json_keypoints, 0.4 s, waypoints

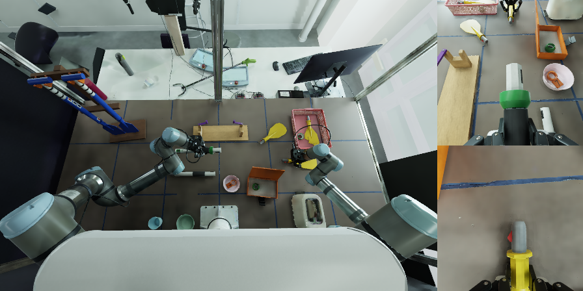R 435 -557 22, 1 18 -98, 100 -8 0, 26. L 468 83 230, -2 -51 -86, -100 4 0, 37. Camera 152 -4 1276, 32 0 -95, -2 -100 -1
{"right": {"points": [433.4, -578.3, 139.7, 411.8, -555.2, 21.6, 458.1, -559.1, 21.5]}, "left": {"points": [470.5, 144.1, 333.6, 439.8, 84.5, 230.1, 496.6, 82.3, 230.1]}}

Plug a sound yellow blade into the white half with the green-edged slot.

{"right": {"points": [442.3, -550.6, 250.9, 433.7, -528.9, 132.8, 453.6, -530.5, 132.7]}, "left": {"points": [470.4, 143.9, 333.5, 458.0, 83.7, 230.0, 478.0, 82.9, 230.0]}}
